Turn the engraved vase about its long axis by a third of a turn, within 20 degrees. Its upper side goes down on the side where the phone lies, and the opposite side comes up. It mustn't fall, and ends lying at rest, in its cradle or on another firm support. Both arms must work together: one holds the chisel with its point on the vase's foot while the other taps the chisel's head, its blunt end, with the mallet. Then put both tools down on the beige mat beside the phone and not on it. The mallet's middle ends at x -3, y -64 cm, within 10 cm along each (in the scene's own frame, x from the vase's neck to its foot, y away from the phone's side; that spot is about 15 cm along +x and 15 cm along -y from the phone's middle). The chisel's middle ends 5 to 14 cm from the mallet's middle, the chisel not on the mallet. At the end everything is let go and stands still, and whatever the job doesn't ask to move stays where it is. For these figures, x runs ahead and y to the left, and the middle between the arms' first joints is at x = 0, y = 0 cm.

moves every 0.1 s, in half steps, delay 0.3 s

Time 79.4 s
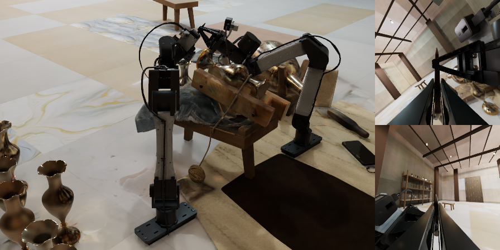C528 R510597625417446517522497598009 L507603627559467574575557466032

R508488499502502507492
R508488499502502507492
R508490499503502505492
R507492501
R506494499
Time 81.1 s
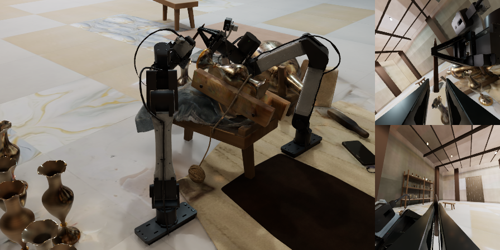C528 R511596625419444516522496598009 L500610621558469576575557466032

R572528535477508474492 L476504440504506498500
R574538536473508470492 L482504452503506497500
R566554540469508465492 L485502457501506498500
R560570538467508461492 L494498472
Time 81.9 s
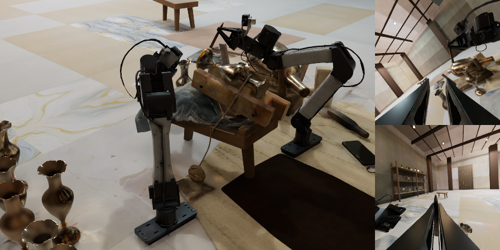C528 R533599634413464533533506594009 L490613608559466574574559468032

R564580526463508463492 L503500493
R565574521464508466492 L503500493
R567566515465508467492 L503498497
R570554512465510470492
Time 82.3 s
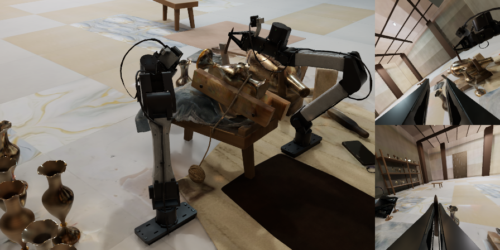C528 R544607640412483544542513590009 L491613607559466573574558467032

R572548509467510471492
R572548506468512472492
R573552505468512472492
R571552501468512472492
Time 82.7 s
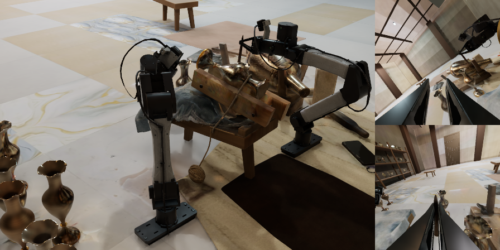C528 R557616645415504553553519583009 L491612606559466573574558466032

R574550498468512472492
R572544494469512475492
R572548494469512475492
R569552494466512475492
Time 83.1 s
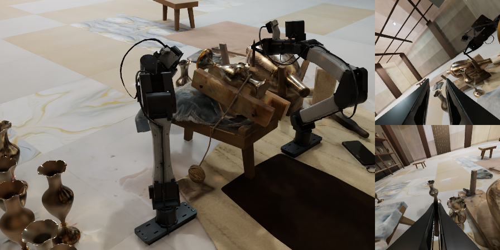C528 R570622649424522561565522572009 L491612606559466573574558466032

R569554494465512477492
R567552493465510480492
R567550490468510482492
R564550487468508485492
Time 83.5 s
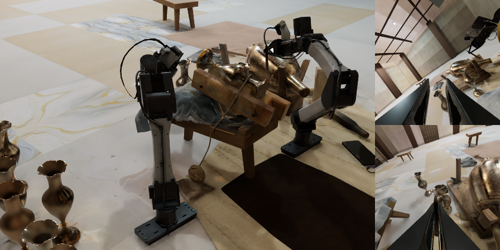C528 R585629652439542567578523558009 L491612607559466573575557466032

R562548486470506486492
R561544485472506487492
R561542485472504487492
R558542482473502489492
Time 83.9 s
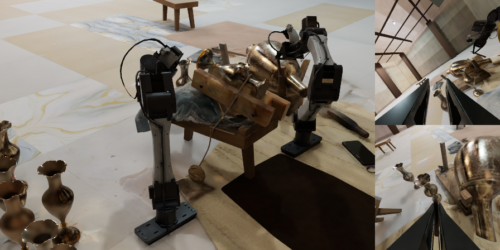C528 R597636653450556566586523545009 L491612607559467573575557466032

R559540481475502490492
R559540481475500493492
R559536481475500493492
R561534482475498493492
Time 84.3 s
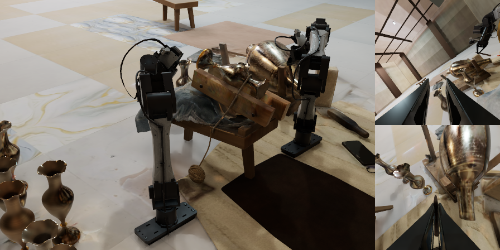C528 R610643654460569561591522534009 L491612607559467573575557466032

R563534482475498493492
R565534480475500493492
R565532480475500493492
R565532483475500493492
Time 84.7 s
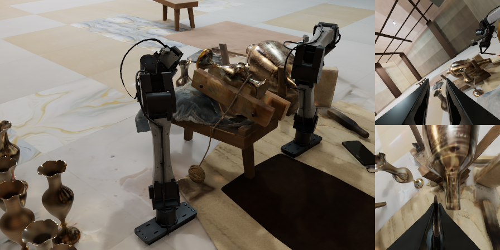C528 R623651654465578552593523528009 L491612607559467573575557466032

R567532484474500494492
R568532485474500494492
R568532485475502496492
R568534485475502496492
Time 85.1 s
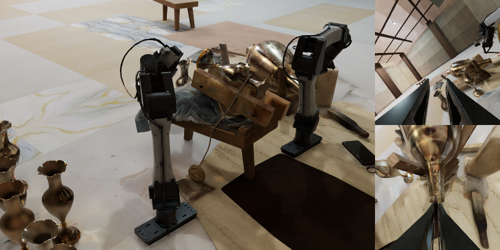C528 R636656654471585545595521522009 L491612607559466573575558466032

R570534487475502496492
R570534489475502496492
R570534492477504497492
R570536492478504495492
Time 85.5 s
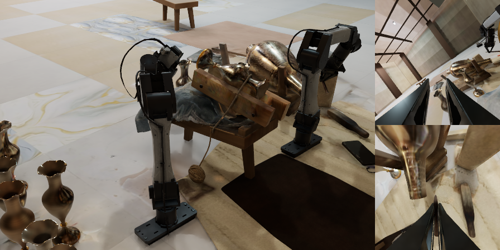C528 R649662654476590536597519518009 L491612607559466573575558466032

R570538492478504495492
R570540492478504495492
R570540492478506495492
R570542492478506495492
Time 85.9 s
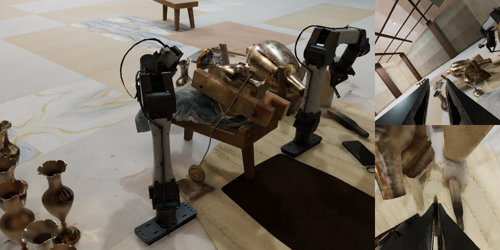C528 R662669655480594528598516514009 L491612607559466573574558466032

R569544491478506495492
R567548490479506494492
R567550490479506494492
R564552490479508494492
